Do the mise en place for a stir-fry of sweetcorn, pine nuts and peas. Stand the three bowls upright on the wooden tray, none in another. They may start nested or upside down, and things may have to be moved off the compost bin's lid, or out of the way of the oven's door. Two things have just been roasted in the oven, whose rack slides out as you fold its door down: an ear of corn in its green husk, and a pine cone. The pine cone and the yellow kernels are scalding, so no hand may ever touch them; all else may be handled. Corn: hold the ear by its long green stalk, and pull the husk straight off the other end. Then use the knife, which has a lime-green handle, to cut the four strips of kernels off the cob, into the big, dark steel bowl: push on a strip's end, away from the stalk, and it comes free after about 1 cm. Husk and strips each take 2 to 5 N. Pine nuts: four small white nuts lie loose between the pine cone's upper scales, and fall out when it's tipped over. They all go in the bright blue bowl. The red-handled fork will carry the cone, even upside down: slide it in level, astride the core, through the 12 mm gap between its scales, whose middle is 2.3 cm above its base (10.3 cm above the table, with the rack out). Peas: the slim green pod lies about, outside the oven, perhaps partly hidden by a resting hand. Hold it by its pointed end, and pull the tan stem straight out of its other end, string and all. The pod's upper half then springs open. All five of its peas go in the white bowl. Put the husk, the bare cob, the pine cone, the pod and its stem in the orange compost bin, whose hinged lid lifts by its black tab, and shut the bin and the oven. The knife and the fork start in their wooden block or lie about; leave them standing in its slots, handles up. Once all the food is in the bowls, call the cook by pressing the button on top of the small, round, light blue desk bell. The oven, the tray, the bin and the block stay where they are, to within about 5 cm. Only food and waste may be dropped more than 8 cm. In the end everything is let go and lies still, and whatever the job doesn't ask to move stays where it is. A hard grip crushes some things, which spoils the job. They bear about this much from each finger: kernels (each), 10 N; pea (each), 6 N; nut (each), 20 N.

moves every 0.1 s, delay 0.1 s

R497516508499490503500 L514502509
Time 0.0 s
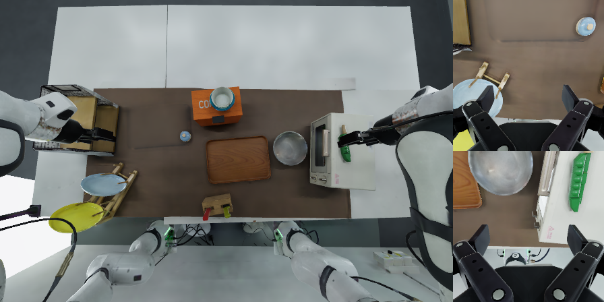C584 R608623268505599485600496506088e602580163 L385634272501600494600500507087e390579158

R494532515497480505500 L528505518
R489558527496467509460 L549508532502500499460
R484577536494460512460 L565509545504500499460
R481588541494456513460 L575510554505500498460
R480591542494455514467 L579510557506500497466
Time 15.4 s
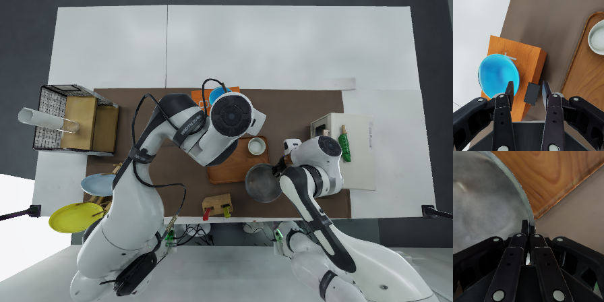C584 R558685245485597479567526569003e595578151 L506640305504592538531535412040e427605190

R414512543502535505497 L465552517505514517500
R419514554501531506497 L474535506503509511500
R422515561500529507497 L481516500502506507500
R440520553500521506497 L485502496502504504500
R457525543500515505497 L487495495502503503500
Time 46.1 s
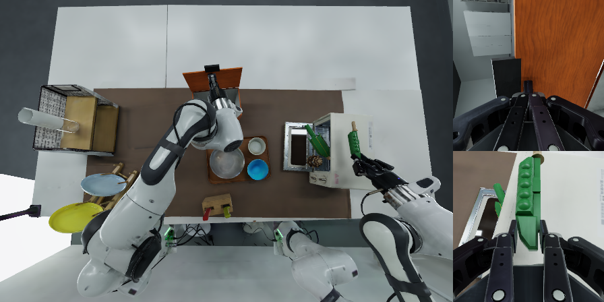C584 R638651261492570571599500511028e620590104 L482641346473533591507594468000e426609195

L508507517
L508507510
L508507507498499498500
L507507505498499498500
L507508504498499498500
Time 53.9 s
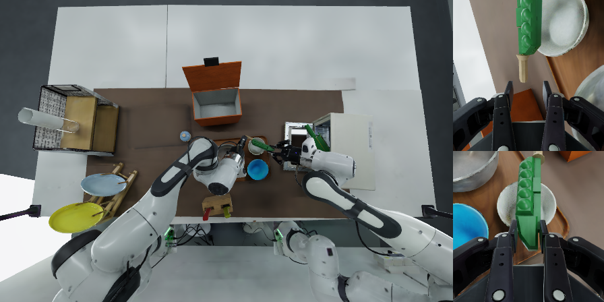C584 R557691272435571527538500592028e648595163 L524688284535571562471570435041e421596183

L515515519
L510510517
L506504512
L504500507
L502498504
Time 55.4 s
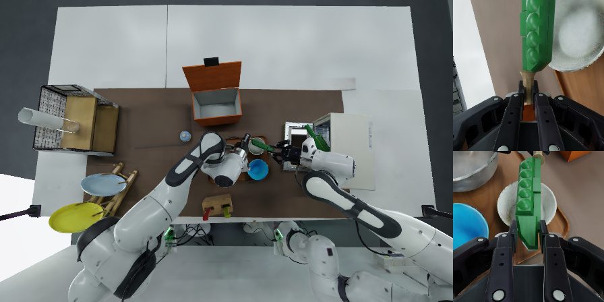C584 R557691272435571527538500592028e648595163 L530693290537569562472572437013e426603189

L499500500500500500486
L499500500500500500486
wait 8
L493500502
L487500505
L482500507
L478501508
L475501508
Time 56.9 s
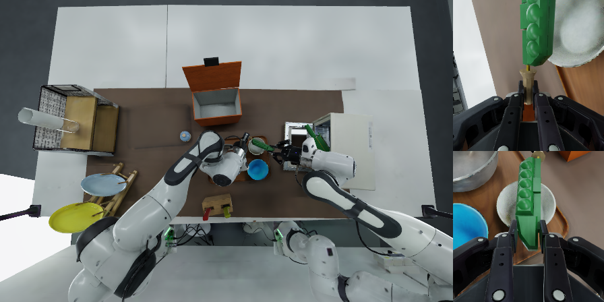C584 R558691272435571527538500592028e648595163 L528693291537568563472573437013e426603189

L473500508
R499500498 L469500508
R499500498 L464499510
R500501499 L454499514500498502490
R502503499 L445500519500497503490
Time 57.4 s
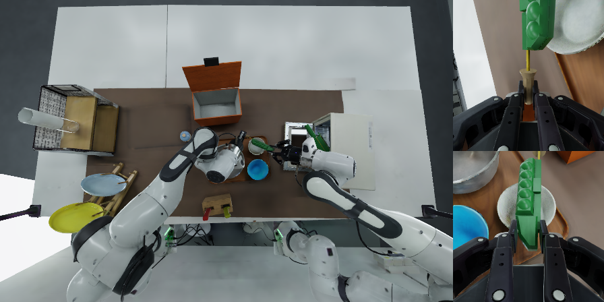C584 R557690272434570527538500592028e648595163 L524693293540568561473573437013e424603190

R503504499 L439499522500497503490
R503503499 L446498517
R502503499 L456492510
R501502498 L464487506
R500502498 L477487500
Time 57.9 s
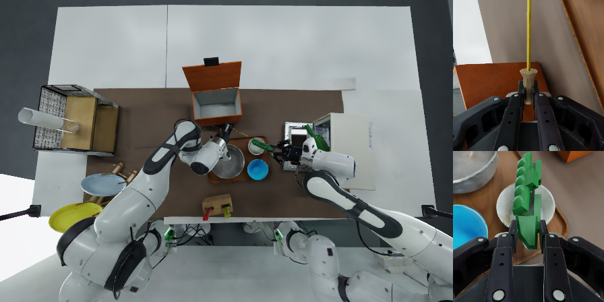C584 R558691272434570528539500592027e648596163 L505694303537568563474573436013e418601192

R500502498 L487490495
L496494491
L500497490
L501498491
L500498492
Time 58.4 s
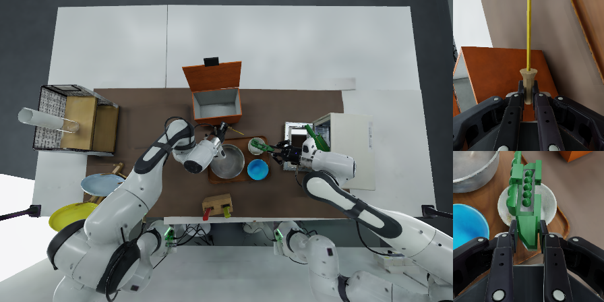C584 R557691272434570527539500592027e648596163 L501691304537568563473573437013e415599191

L498498494
L496498497
L496498499
L498499500
hold
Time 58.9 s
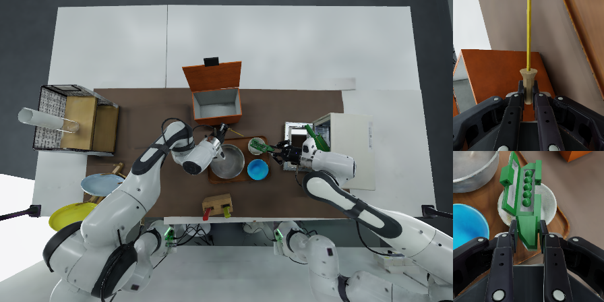C584 R558691272434570527539500592027e648596163 L501691302537569562473572436013e414598190

hold
L501501501
L501501502
L501500502
L501500501
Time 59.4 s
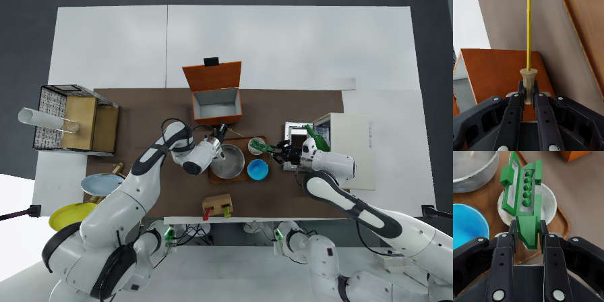C584 R558691272434570527539500592027e648595163 L500691302537569562472572436013e414598190

L502500501
L502500501
L502500501
L502500501
L502500501
L502500501
L502500501
L501500501
hold
L501500502
L500500502
R498506497491503504490 L493491498495493498490
R497512494483506507490 L486483494490485496490
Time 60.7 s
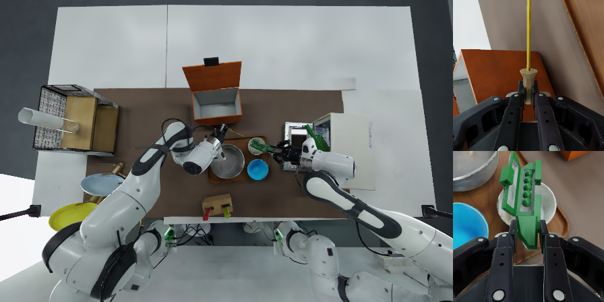C584 R558691272435571527538500592027e648595163 L501691302536569562473572436013e413597189

R494509491474517511490 L476472487484477494490
R490501492469526514490 L465464479480472493490
R485494493466532514490 L458459476479469492490
R483491491464535514490 L455458475479468491490
R484490491463535513490 L456461479479466488490
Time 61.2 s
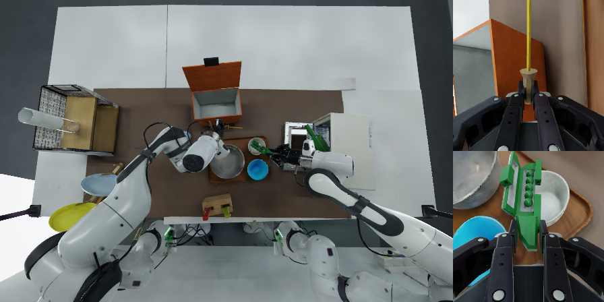C584 R556693267431569520555533576027e647595163 L495680301524579556505556417013e408592184

R486490491463536513490 L459465484480465485490
R488490492463535513490 L461470491481463482490
R488490493463534513490 L463472498482461480490
R489489496464532514490 L467476508484461478490
R490488500466530514490 L471478516486460477490
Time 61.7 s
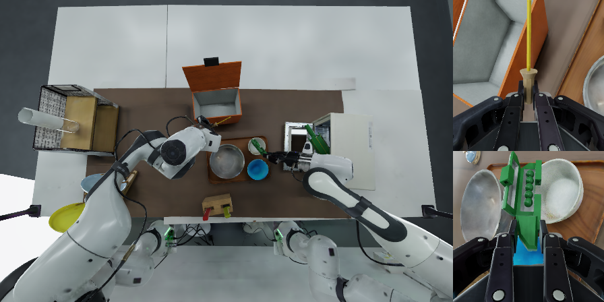C584 R550688263428566519569569521027e640589160 L481667297521589542556524421013e404586174

R490486503467529515490 L475484526489462477490
R490483506467529516490 L478490534491463477490
R490481509467528516490 L486504547493470481490
R491480512467527516490 L495517560495477484490
R493481515467526516490 L502525559498485489490
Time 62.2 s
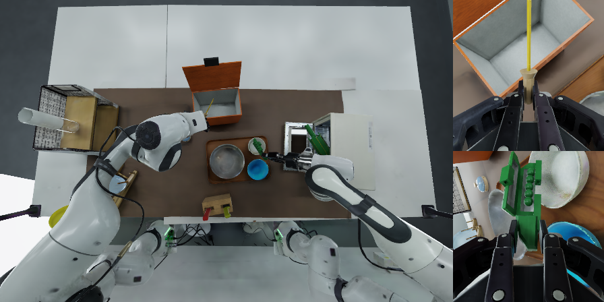C584 R547685263423561518554578468027e636587158 L473663307525588541586499449013e402587177

R494481517466525517490 L507528555499490492490
R495482518466525517490 L507520540501494495490
R497483519466525517490 L505509527502496497490
R499485521466524518490 L502500517503496499490
R499487523465522518490 L499494512503496500490
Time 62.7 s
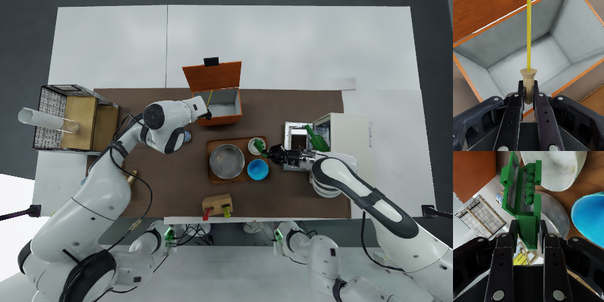C584 R546680265418554517528565430027e633585159 L475672318529587539589491454013e403594189

R500488524465521519490 L497494510503496500540
R500488526465520519490 L495495510503497500540
R498488525470518517490 L494498509503498501540
R497488523474516515490 L496500506502499501533
R495489519483511510490 L498501504501499501522
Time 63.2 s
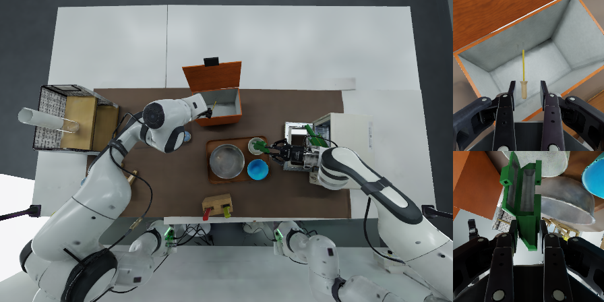C584 R548678270411543517496530405027e630585163 L474670320528586542590492457046e403594189

R495490515490507507490 L501501502501500500510
R494491513495505504490 L501501501
R494491511497504503490
R494477512497504503490
R493463512498503503490
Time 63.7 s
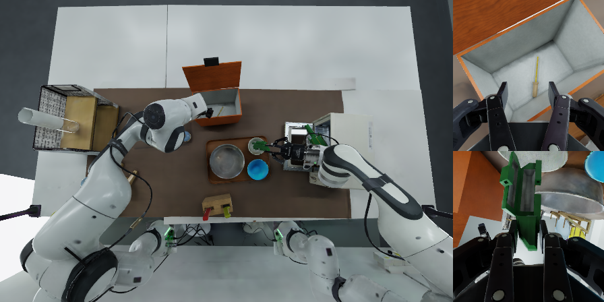C584 R548677272410541517491522403027e629585163 L474670320528586543590492457055e403595189

R489447515498502502490
R487438517
R483435521
R479436524
R481447522
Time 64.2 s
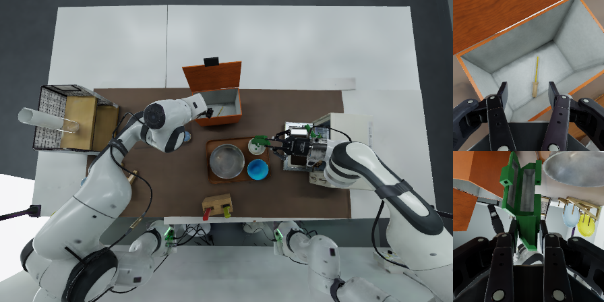C584 R543658277409538518489521403027e626583160 L474670321528586543590492457055e403595190

R484457519
R492475513
R497487508
R501495504
R502497502
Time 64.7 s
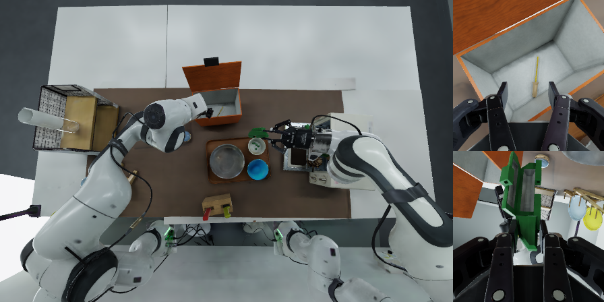C584 R537646282410539519489521403027e621582160 L474670321528586543590492457055e403595190

R502497502
R502496502
R502497501
hold
hold
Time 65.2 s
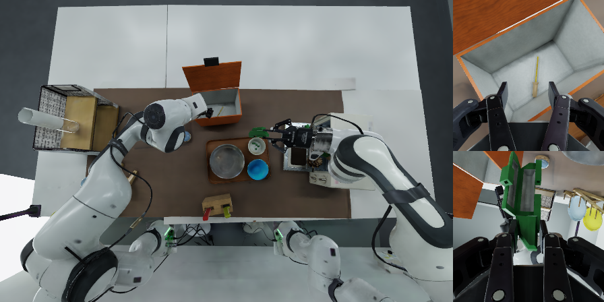C584 R538645283410539518489520403027e620581160 L474670321528586543590492457055e403595190

hold
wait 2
R487492510505500493490
R475483521509499487490
R459477535514499480490
R447478546516499475490
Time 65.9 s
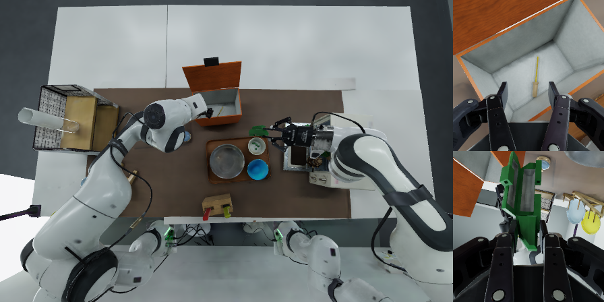C584 R536641284411543518492525403027e616581160 L474670321528586543590492457055e403595190

R439488554517499471490
R436497558517498470490
R432508564518497467490
R431518569518495465490
R433530570517494466490
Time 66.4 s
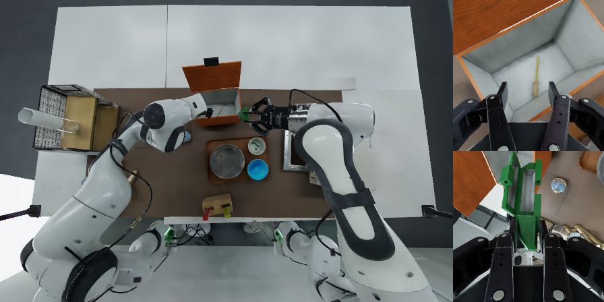C584 R515635299428565525508544411027e581584166 L474670321528586543590492457055e403595190

R436536568515493469490
R451536557512494476490
R463530545509495482490
R479514529506496489490
R489498517504497495490
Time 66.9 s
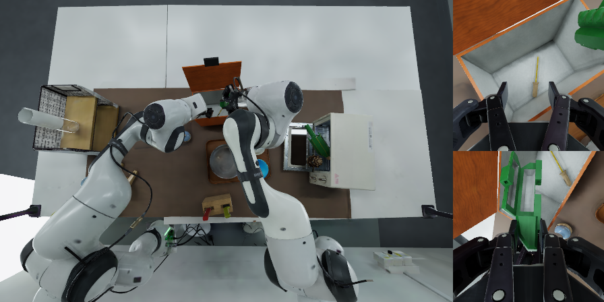C584 R495651318452582531531549419027e554604180 L474670321528586543590492457055e403595190

R495486508503498499490
R497482504503499501490
R496483502502499501528
R496486500502499501528
R496488499502499501528
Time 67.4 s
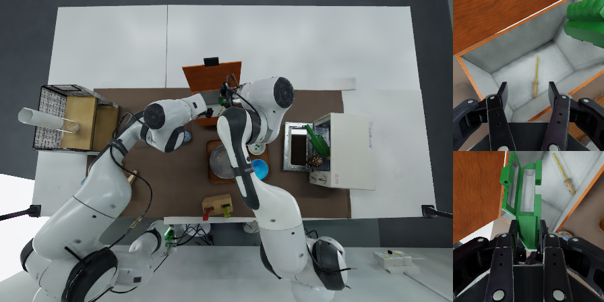C584 R494652321454583533534550421030e552609184 L474670320528586543590492457055e403595190

R498492499501499501523
R499497499500500501510
hold
R499503499
R500503499
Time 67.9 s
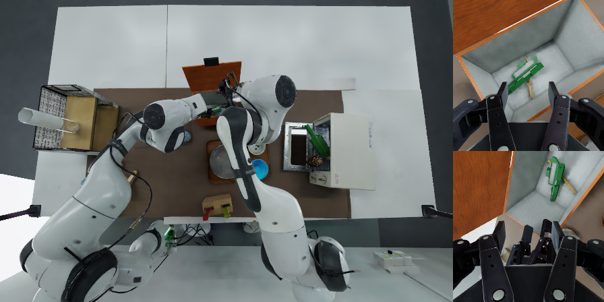C584 R493649321454582533534551421056e552608184 L474670320528586543590492457055e403595189

R500502499
R501502500
hold
hold
hold
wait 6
